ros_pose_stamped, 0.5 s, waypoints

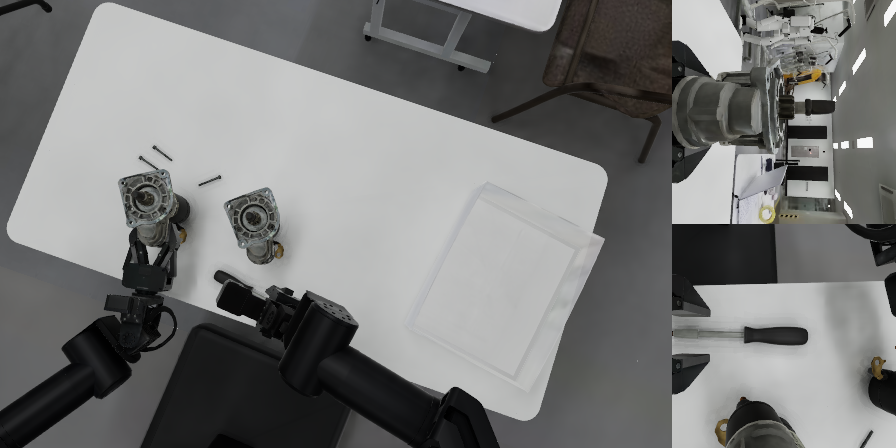R 336 13 80, 4 37 -93, 100 -8 1, 32. L 397 262 125, 97 24 0, 24 -97 0, 48. Camera 430 -98 1156, 9 4 -99, 36 -93 0
right_pose: {position: {x: 0.3357, y: 0.0128, z: 0.0799}, orientation: {x: -0.721, y: -0.666, z: -0.142, w: 0.127}}
right_gripper: {position: 0.0324}
left_pose: {position: {x: 0.3973, y: 0.2620, z: 0.1251}, orientation: {x: -0.702, y: -0.084, z: -0.703, w: 0.084}}
left_gripper: {position: 0.0479}

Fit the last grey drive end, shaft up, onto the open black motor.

right_pose: {position: {x: 0.3358, y: 0.0130, z: 0.0798}, orientation: {x: -0.721, y: -0.666, z: -0.142, w: 0.127}}
right_gripper: {position: 0.0317}
left_pose: {position: {x: 0.3977, y: 0.2642, z: 0.1192}, orientation: {x: -0.702, y: -0.083, z: -0.702, w: 0.087}}
left_gripper: {position: 0.0033}
